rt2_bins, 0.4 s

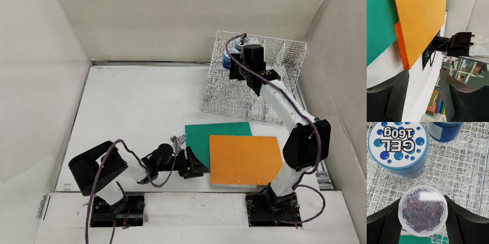R 496 -191 243, 86 4 -50, 5 -100 1, 54. L 117 -29 79, 17 -93 -33, 5 -33 94, 46. Camera -170 42 953, 51 0 -86, -1 -100 -1

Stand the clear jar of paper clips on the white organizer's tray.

0 127 130 123 126 131 130 150 128 127 118 132 131 128 123
